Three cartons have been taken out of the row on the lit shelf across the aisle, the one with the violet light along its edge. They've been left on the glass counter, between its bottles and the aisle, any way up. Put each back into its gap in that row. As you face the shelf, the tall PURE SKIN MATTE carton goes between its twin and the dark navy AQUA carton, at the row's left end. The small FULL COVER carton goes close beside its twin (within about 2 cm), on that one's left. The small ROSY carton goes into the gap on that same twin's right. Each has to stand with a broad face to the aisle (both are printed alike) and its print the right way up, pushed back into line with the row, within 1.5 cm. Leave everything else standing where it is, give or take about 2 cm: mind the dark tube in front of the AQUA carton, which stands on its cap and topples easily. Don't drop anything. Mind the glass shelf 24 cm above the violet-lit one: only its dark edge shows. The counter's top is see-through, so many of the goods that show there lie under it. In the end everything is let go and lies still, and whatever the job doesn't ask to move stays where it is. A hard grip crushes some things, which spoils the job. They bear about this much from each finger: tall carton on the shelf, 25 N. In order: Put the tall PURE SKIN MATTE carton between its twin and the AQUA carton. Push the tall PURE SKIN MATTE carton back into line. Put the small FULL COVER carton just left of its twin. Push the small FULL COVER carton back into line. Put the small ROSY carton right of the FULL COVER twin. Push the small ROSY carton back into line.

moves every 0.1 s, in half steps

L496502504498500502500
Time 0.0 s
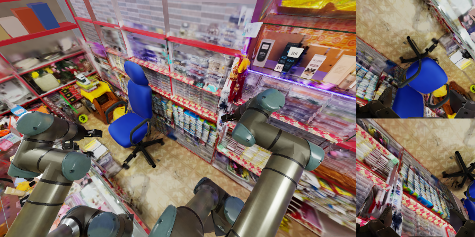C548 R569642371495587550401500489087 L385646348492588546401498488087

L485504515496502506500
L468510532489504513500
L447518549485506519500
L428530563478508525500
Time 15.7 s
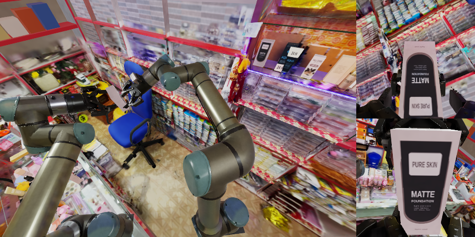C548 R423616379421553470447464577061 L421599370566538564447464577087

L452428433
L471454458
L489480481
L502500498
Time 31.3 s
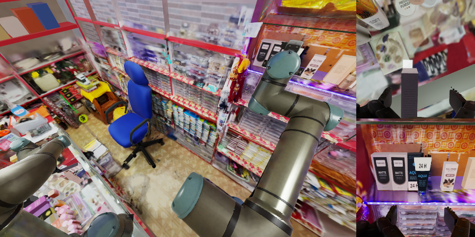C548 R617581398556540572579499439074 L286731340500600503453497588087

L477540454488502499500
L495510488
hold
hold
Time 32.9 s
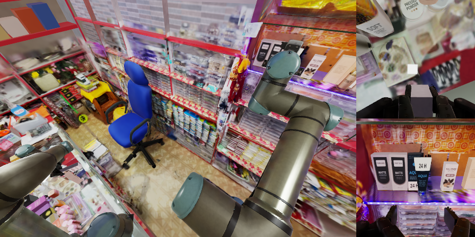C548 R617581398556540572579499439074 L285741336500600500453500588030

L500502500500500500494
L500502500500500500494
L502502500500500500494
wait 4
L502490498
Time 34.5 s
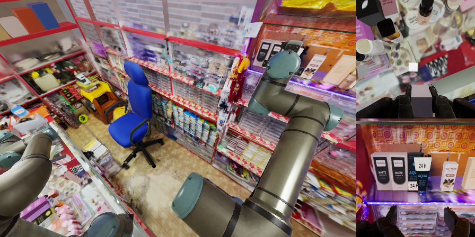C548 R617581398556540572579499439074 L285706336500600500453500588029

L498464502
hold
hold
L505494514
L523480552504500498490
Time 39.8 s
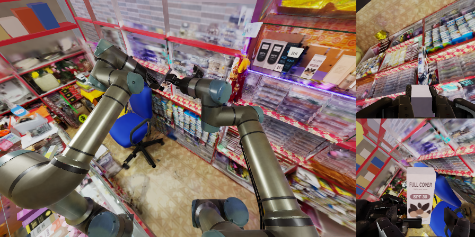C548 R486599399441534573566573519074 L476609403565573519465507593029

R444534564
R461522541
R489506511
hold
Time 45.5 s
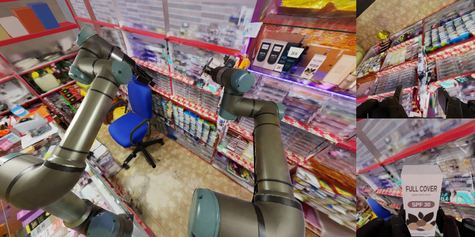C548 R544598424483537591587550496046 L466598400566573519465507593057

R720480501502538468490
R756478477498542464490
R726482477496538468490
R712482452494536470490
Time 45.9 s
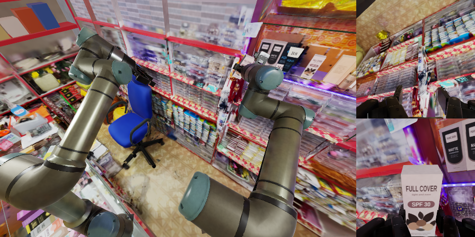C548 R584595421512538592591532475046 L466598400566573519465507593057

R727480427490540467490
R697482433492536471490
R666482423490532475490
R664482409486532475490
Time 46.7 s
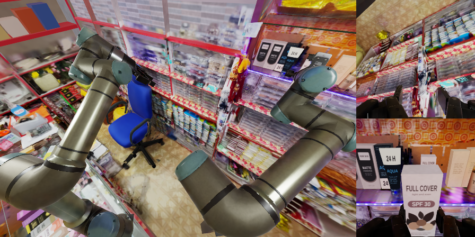C548 R643590392557541572579499439046 L466598400566573519465507593057

R509496493
hold
hold
hold
R522502530
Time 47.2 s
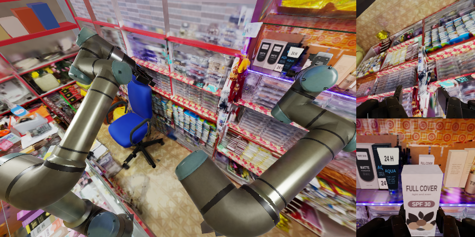C548 R644589392557541571579498438046 L466598400566573519465507593057

R565516601502500500490
R595540671504502502490
R583550664
R540532591
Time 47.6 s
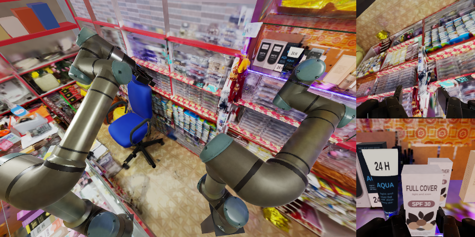C548 R658596417557540571578500438046 L466598400566573519465507593057

R510510525
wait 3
R503504510
R509508521
R510508523
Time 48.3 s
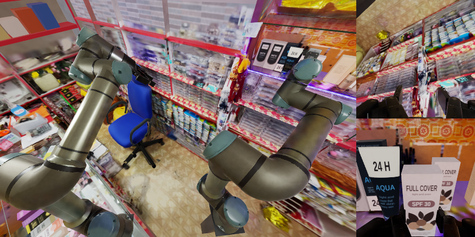C548 R659597420557540571578500437046 L466598400566573519465507593057

R509506515
R507504509
R507506509
R507506511
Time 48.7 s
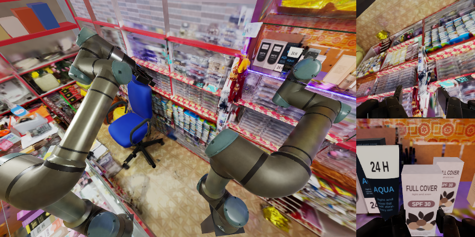C548 R660598422557540571578500437046 L466598400566573519465507593057

R506506506
R504504504
R502504500
R500508500
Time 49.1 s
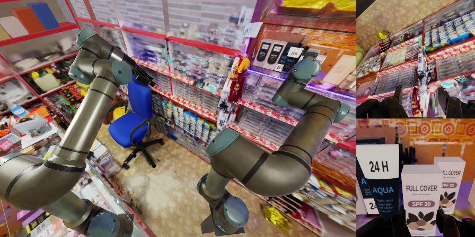C548 R661598423557540571578500437046 L466598400566573519465507593057

R500506500500502502514
R500504500500502502507
R500500500500500500507
hold
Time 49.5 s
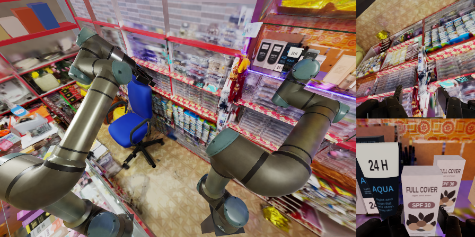C548 R661599423558540571578500437053 L466598400566573519465507593057

hold
hold
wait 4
R494508494
R489516485
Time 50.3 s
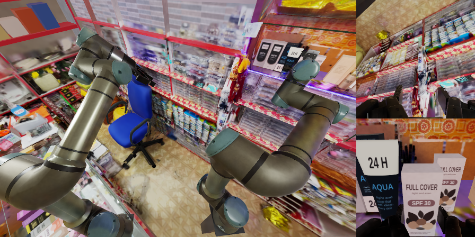C548 R660600422557540571578500437053 L466598400566573519465507593057

R485520479
R485518479498498498500
R485518481
R483518481
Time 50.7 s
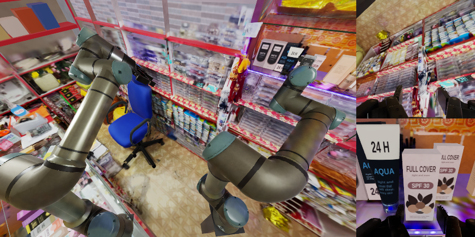C548 R658604418557541571578499438053 L466598400566573519465507593057

R489512487500498500500
R494504494500498500461
R498498498500498500461
R498498498500500498461
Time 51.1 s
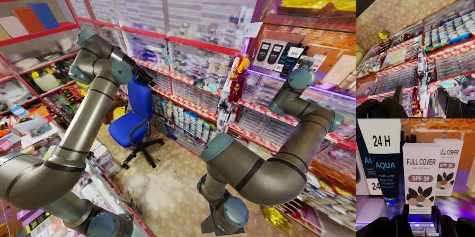C548 R657605417557541572579499438029 L466598400566573519465507593057

R498498500500500498477
R500498500500500500492
hold
hold
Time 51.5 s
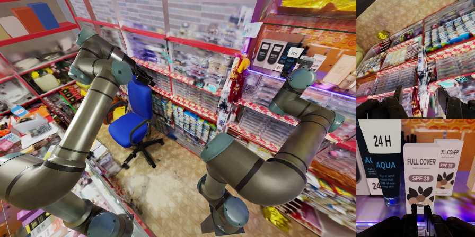C548 R657605417556541572579499439014 L466598400566573519465507593057

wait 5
R504502506
R509504511
R515506519
R518504523
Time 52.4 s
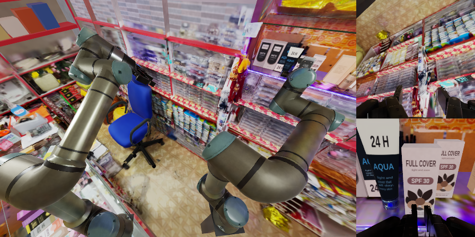C548 R659605419557541572579499438014 L466598400566573519465507593057

R520502527
R520500527
R515502521
R515502521
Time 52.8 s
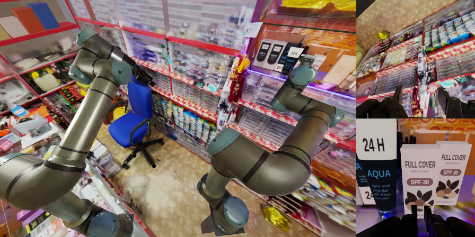C548 R662605423557541572579499438014 L466598400566573519465507593057

R516504523
R520502527
R518504527
R515502521
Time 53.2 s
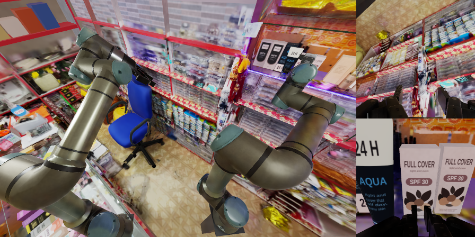C548 R665605428557541572579499438014 L466598400566573519465507593057

R509502515
R507502511
R502502506
R500502502
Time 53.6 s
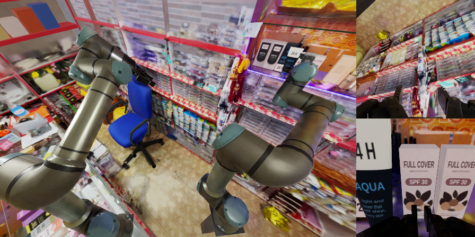C548 R666605429557541572579499438014 L466598400566573519465507593057

R485468479
R475432458
R471418452500500498540
R477432460500500498540
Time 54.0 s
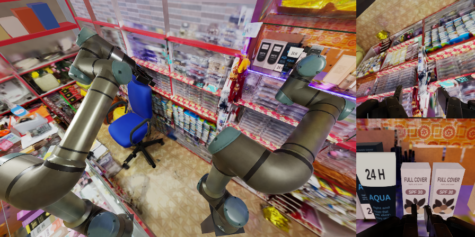C548 R663595423557541572579499438021 L466598400566573519465507593057

R478444464500500500540
R478440462500500500540
R486462477500500500534
R495484492500500500522
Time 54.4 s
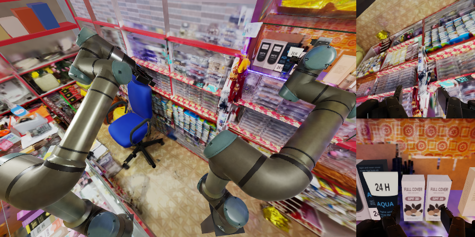C548 R659586418557541572579499438069 L466598400566573519465507593057

R500500500500500500509
hold
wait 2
R493496482
R476482434
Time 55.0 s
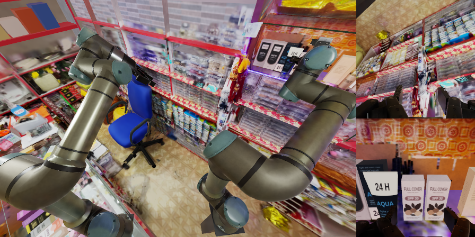C548 R659586415557541572579499438074 L466598400566573519465507593057

R448468378
R420462342
R404474341
R407488367
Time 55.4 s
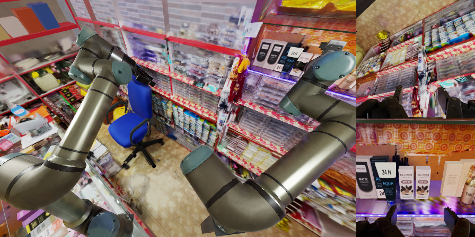C548 R645580389557541572579499438074 L466598400566573519465507593057

R434498415
R468500464
R493500491
hold
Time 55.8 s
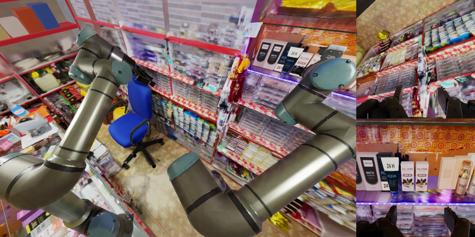C548 R638580381557541572579499438074 L466598400566573519465507593057

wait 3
L487510507496494502500
L452538525488484505500
L397582547473466508500
L335626563461450511500
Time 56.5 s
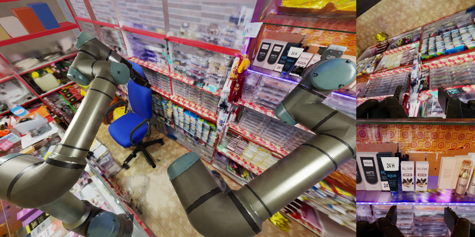C548 R638580381557541572579499438074 L454607405560577520452515587057

L281662561449434513500
L235688542441422514500
L318628520459446509500
L298636494455442509500
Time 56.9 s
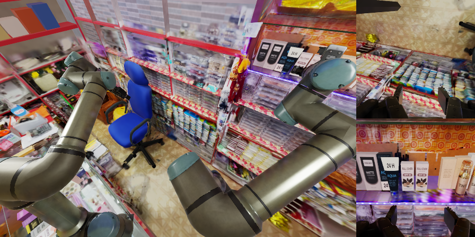C548 R638580381557541572579499438074 L415635412547587516421532553057

L254664461445428508500
L284644461453436507500
L290640428451436507500
L267658384441426506500
